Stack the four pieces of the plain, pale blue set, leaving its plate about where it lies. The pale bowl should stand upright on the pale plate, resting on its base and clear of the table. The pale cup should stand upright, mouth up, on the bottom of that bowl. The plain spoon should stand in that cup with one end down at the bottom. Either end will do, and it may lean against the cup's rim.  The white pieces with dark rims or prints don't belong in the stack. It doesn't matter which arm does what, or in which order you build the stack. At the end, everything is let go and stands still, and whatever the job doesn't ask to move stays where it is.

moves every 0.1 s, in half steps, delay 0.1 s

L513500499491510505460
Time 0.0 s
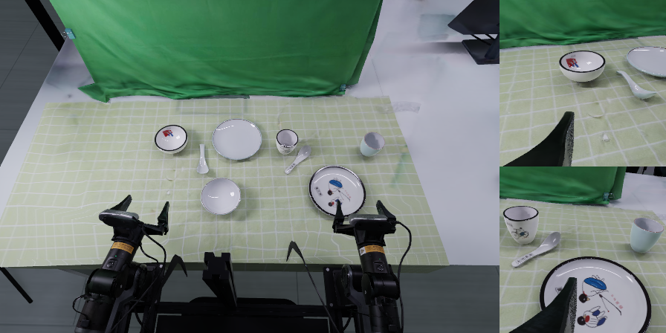C561 R581684324507527596599488496099 L438687326516526595598502483100

L528502497483520510460
L541500496476528516460
L545500496472530519472
L545500496473532521485
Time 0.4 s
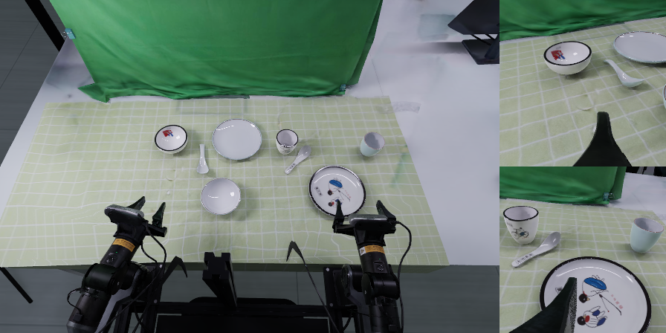C561 R581684324507527596599488496099 L443688326526538589595506470041

L545502496475532524495
L545502496476534525500
L545504497476534527500
L545504497477534527500
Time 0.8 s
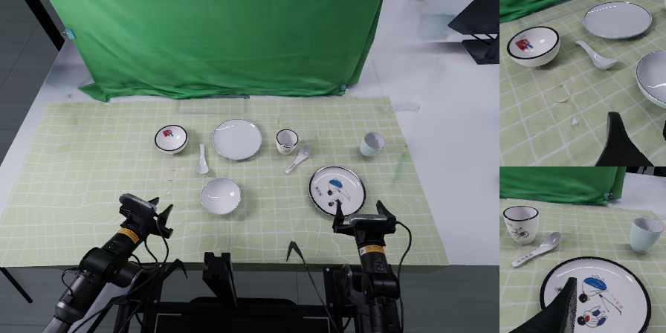C561 R581684324507527596599488496099 L450689325535554576587513452036

L546506498478534530500
L549506497481534529500
L549508497481532529500
L548508499484530532500
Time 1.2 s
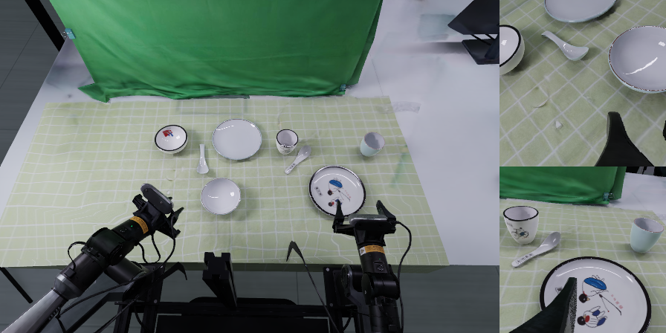C561 R581684324507527596599488496099 L458690324538569562572520433036

L549510497486530533500
L549510497488528534500
L552512496490528535500
L554514495492530534500
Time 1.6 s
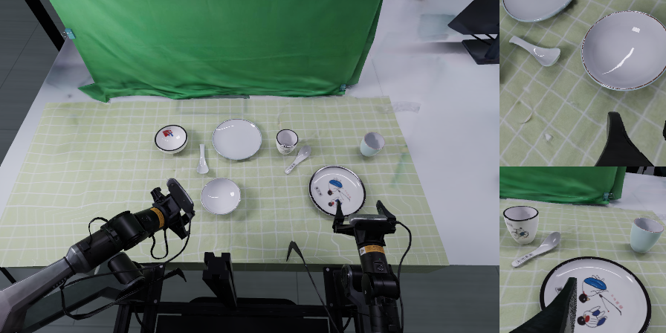C561 R581684324507527596599488496099 L466692323534580550554527420036

L554516495494530534500
L553516494497528532500
L546514494499524528500
L537512494501518524500
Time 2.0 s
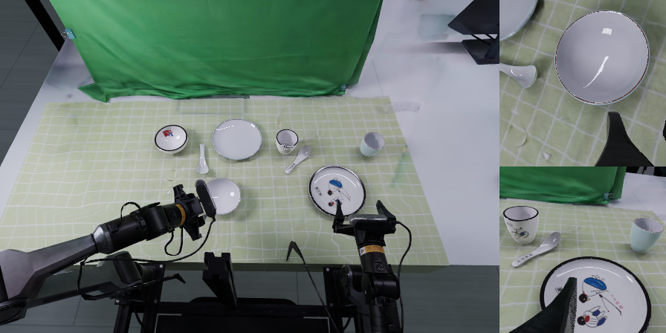C561 R581684324507527596599488496099 L475695322526587542533533412036

L526508496499512517500
L521506496501508513500
L519506497502506512500
L519506497502506512500
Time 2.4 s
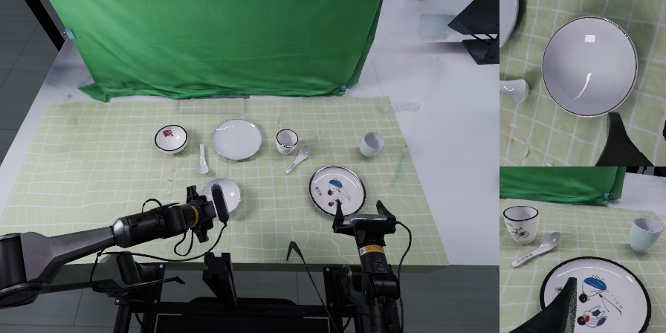C561 R581684324507527596599488496099 L479696321522589541524536410036

L517506496501506509500
L517506496501506509500
L517506496501508509500
L513504499501504509500
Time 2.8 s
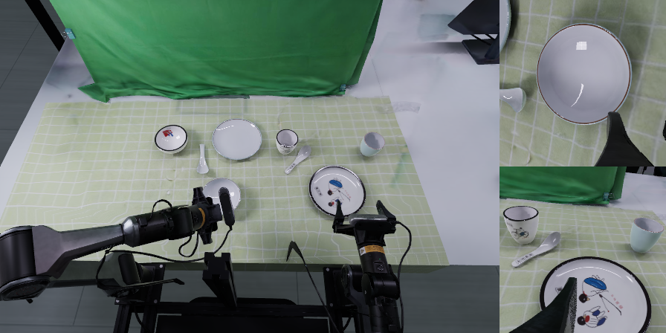C561 R581684324507527596599488496099 L481697321520589540519537409036

L506502501502502505500
L502500501
hold
hold
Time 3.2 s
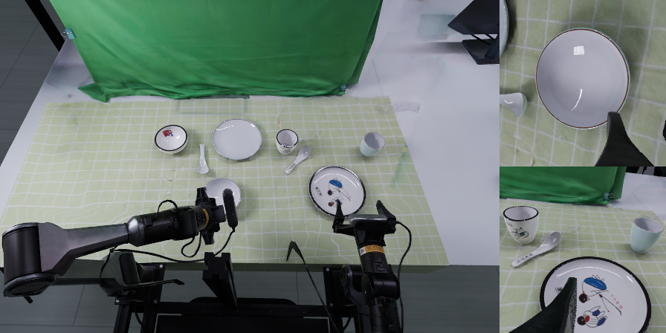C561 R581684324507527596599488496099 L482697321519589541517538409036

hold
L508520508
L514538517
L520556524
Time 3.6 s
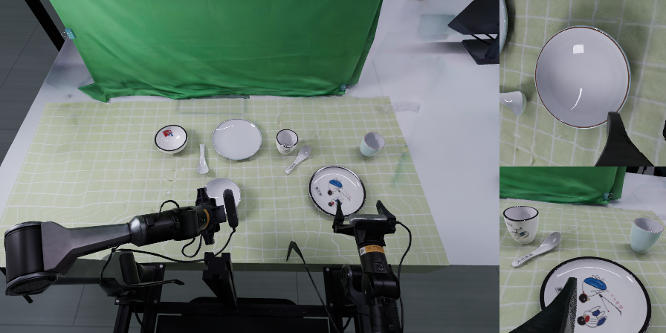C561 R581684324507527596599488496099 L483700321517590541517538409036

L520564524
L515558520
L514548517
L511540515
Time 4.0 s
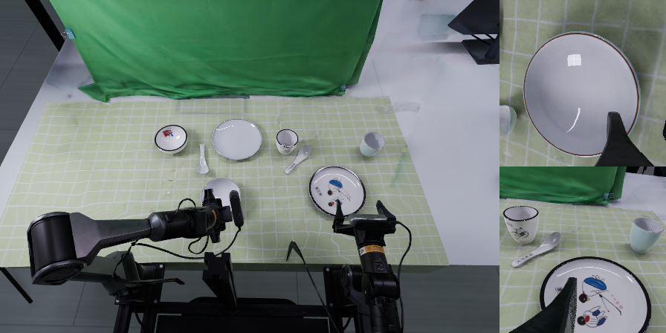C561 R581684324507527596599488496099 L486709325517590541516539409036

L509536515
L506528511
L505524509
L502522505
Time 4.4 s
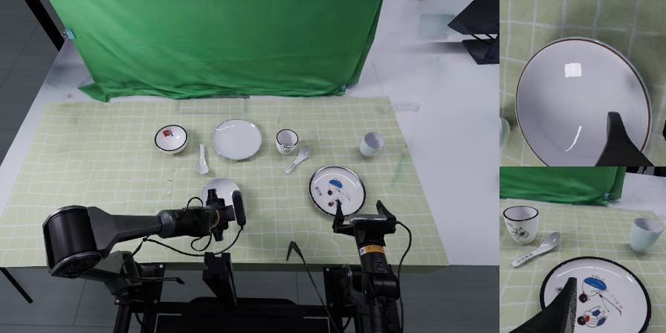C561 R581684324507527596599488496099 L487713327517589541517539409036

L500522504
L501522503
L503522503
L501518503
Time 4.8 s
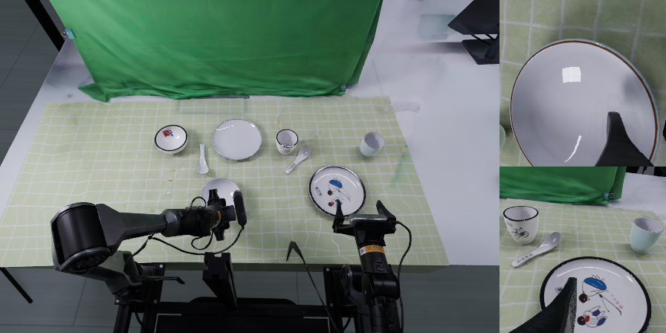C561 R581684324507527596599488496099 L488716328517589542517539409036

L499514502
L498508499
L497506497
L497506497
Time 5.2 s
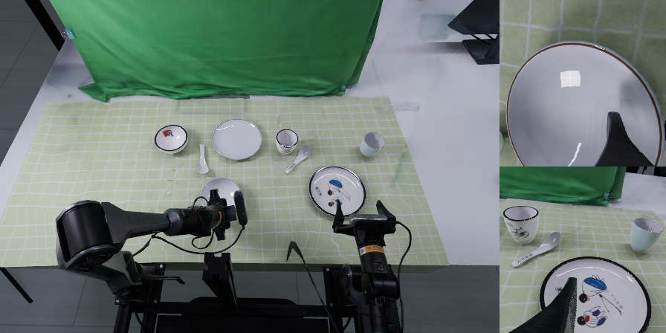C561 R581684324507527596599488496099 L488717329518589542517539409036

L497506497
L498504499
hold
hold
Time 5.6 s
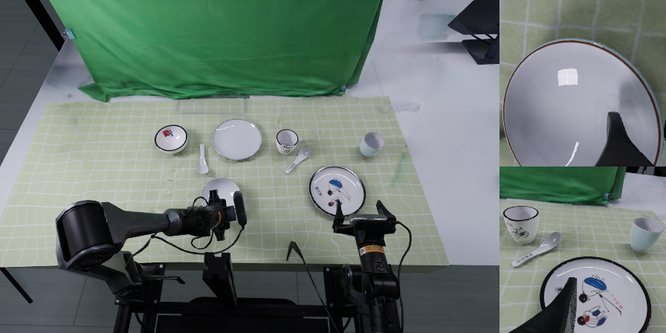C561 R581684324507527596599488496099 L488718329518589541517538409036

hold
hold
L500500500500500500464
L500500500500500500464
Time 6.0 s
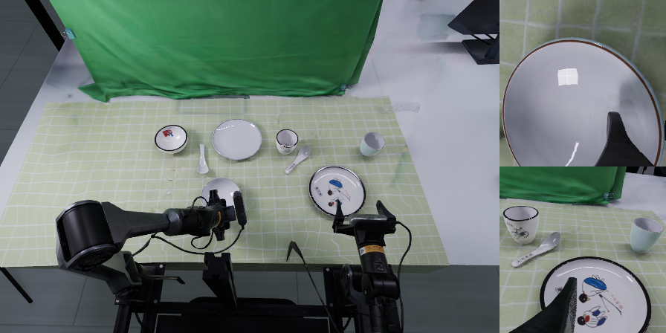C561 R581684324507527596599488496099 L488718329518589541517538409021

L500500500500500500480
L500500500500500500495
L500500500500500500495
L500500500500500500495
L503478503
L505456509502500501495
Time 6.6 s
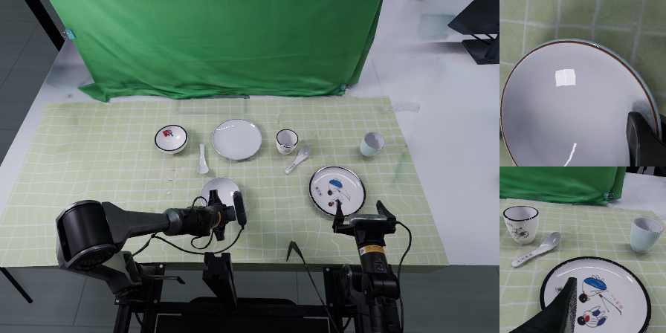C561 R581684324507527596599488496099 L488718328518590541517538409006

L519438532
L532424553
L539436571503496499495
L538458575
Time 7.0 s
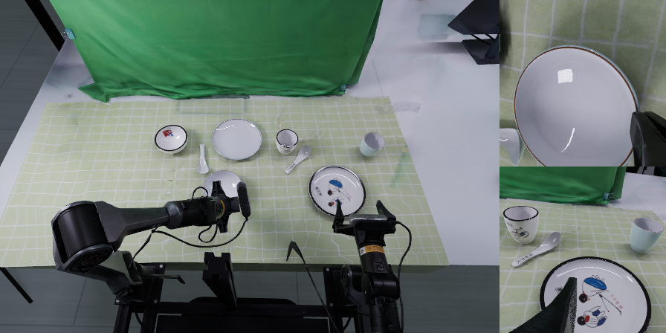C561 R581684324507527596599488496099 L492708336518589542516540410000

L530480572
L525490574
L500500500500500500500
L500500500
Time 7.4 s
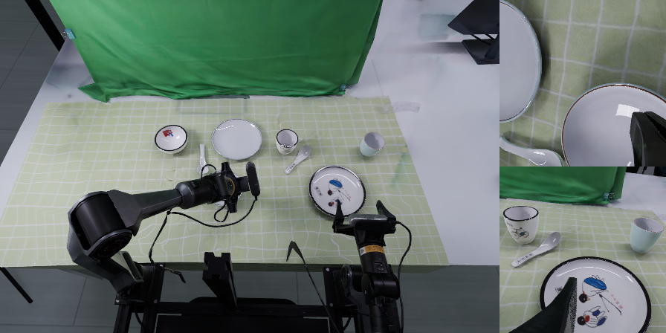C561 R581684324507527596599488496099 L496707346516589542518539410000

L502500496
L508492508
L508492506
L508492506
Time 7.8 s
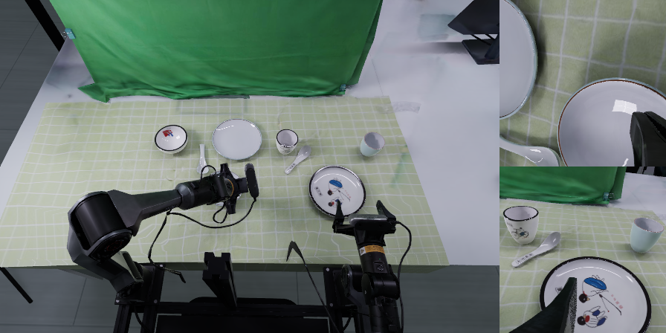C561 R581684324507527596599488496099 L495708345516590542517539410000

L508492506
L496488483499506506536
L482486460497510516536
L463484439497514527525
L449484426495514533505
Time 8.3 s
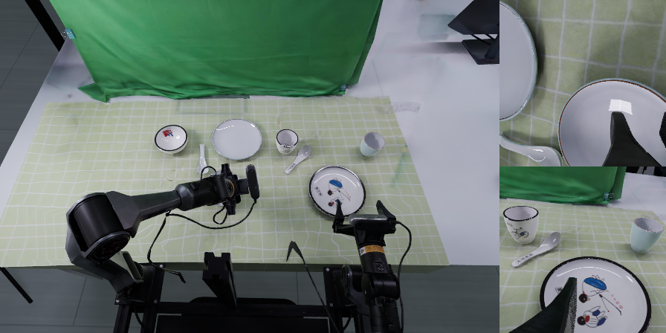C561 R581684324507527596599488496099 L494705341514590541510540409036

L457492442495510526500
L463512465497506523500
L469530480498506519500
L477540492499504513500
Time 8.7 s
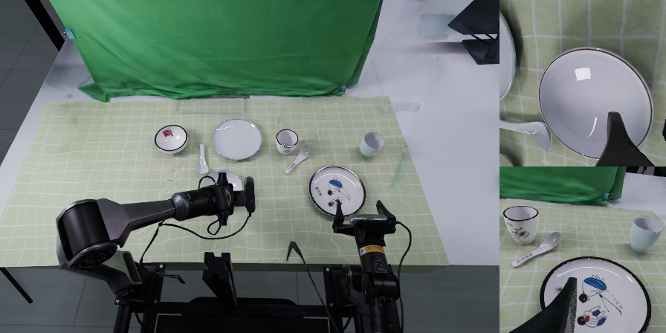C561 R581684324507527596599488496099 L489706334504592539501539408036

L484544502499502508500
L492540508
L497528507
L495524507
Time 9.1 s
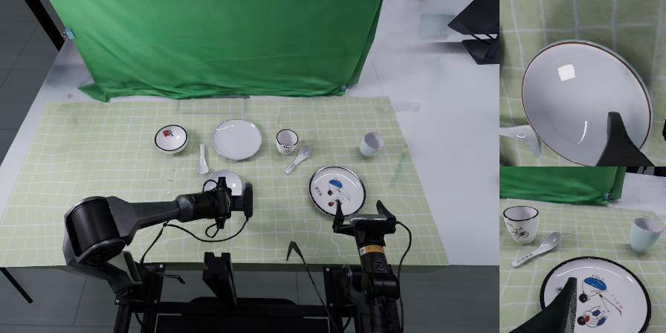C561 R581684324507527596599488496099 L487712335502592538498538408036

L494520504
L494522504
L494522504
L494522504
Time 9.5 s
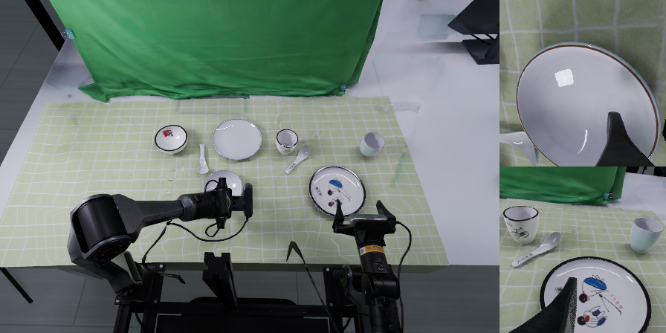C561 R581684324507527596599488496099 L488715336502592539498539408036

L493520501
L493514501
L494508499
L494506499
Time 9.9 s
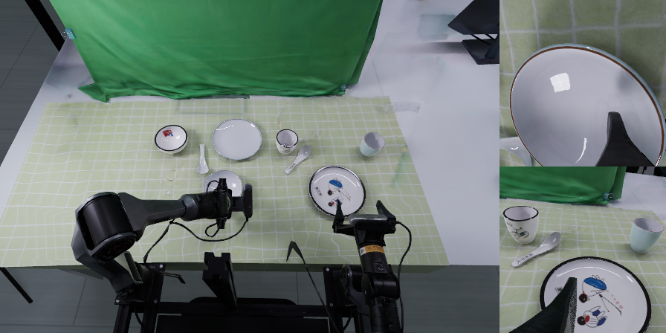C561 R581684324507527596599488496099 L487717336502592539498539408036

L494506499
L494504499
L494504498
L494504498
L496502498
hold
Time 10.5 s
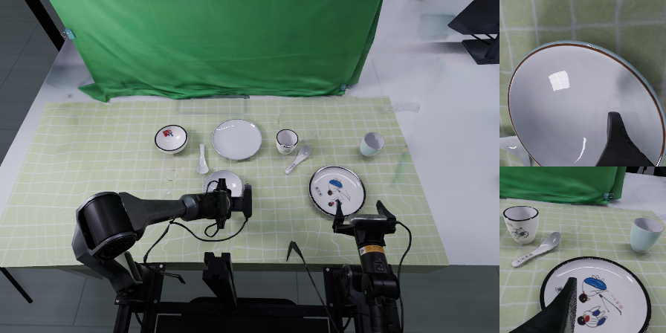C561 R581684324507527596599488496099 L487717336501592539498539408036

hold
hold
L498500499499500502464
L498500499499500502464
L498500499500500500480
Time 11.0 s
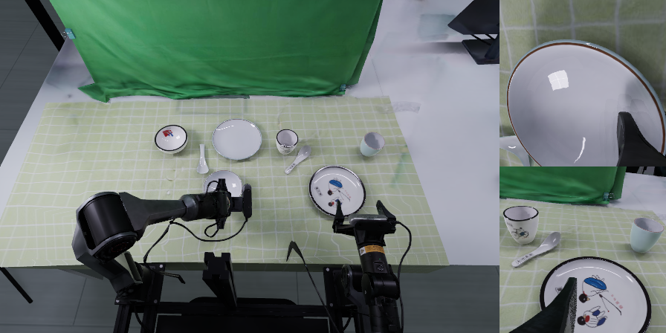C561 R581684324507527596599488496099 L487717336501592539498539408006

L500500500500502500495
L500502500500502500495
L501502498500502500495
L505478504
L509456510501500498495
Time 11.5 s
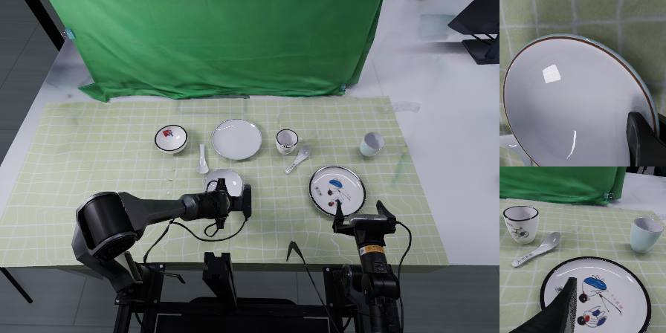C561 R581684324507527596599488496099 L487717336501592539498539408006

L524434534
L538418558502496494495
L543430577505498493495
L539452582
